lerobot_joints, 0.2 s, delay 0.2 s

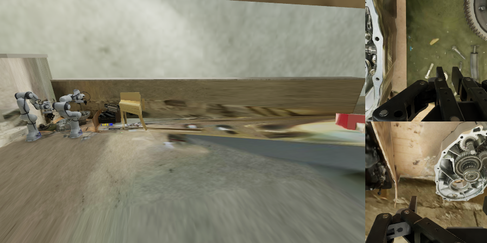R joints -3 -63 -8 -160 -4 127 -8, 352 -363 418, 51 -1 -86, 1 100 -1, 88. L joints -23 -5 15 -147 1 143 -12, 439 242 150, 0 -2 -100, -4 100 -2, 16. Camera -2819 -1555 1229, 92 -17 -36, -19 -98 0
{"right_j1.pos": -2.9, "right_j2.pos": -63.5, "right_j3.pos": -8.2, "right_j4.pos": -159.7, "right_j5.pos": -3.7, "right_j6.pos": 127.0, "right_j7.pos": -7.9, "right_grip.pos": 100, "left_j1.pos": -22.9, "left_j2.pos": -4.9, "left_j3.pos": 15.1, "left_j4.pos": -147.4, "left_j5.pos": 0.8, "left_j6.pos": 143.0, "left_j7.pos": -11.8, "left_grip.pos": 18}

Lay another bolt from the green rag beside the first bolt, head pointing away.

{"right_j1.pos": -2.9, "right_j2.pos": -63.5, "right_j3.pos": -8.2, "right_j4.pos": -159.7, "right_j5.pos": -3.7, "right_j6.pos": 127.0, "right_j7.pos": -7.9, "right_grip.pos": 100, "left_j1.pos": -18.6, "left_j2.pos": 10.9, "left_j3.pos": 16.1, "left_j4.pos": -138.7, "left_j5.pos": -4.9, "left_j6.pos": 149.2, "left_j7.pos": 0.0, "left_grip.pos": 19}
